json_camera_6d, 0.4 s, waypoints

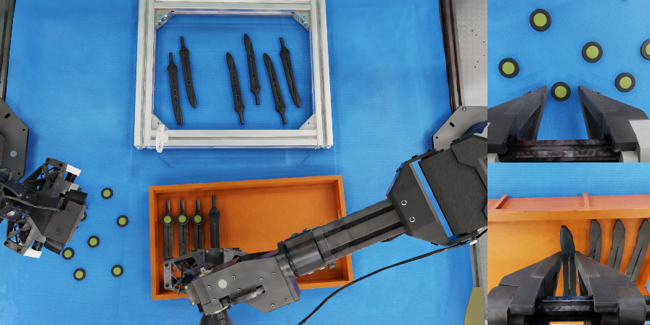R -47 168 730, -3 8 100, -100 4 -3, 12. L -292 93 752, 31 31 90, -37 91 -19, 31. Camera 787, 4 -19 -98
{"right": {"position": [-0.047, 0.168, 0.730], "rotation": [0.041, 0.996, -0.077, -0.999, 0.038, -0.034], "gripper": 0.012}, "left": {"position": [-0.292, 0.093, 0.752], "rotation": [0.875, 0.275, -0.397, -0.371, 0.910, -0.187], "gripper": 0.031}}

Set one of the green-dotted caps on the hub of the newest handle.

{"right": {"position": [-0.047, 0.168, 0.730], "rotation": [0.041, 0.996, -0.077, -0.999, 0.038, -0.033], "gripper": 0.000}, "left": {"position": [-0.292, 0.092, 0.759], "rotation": [0.881, 0.261, -0.394, -0.355, 0.916, -0.188], "gripper": 0.031}}
